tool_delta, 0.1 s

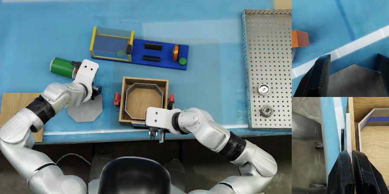R 8 869 132, -69 72 6, 8 0 100, 4. L -169 943 270, 17 90 40, 92 0 -39, 48. Camera 955, 0 97 24, 100 0 0

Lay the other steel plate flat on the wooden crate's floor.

R500499500500500500496 L497501500500499501499
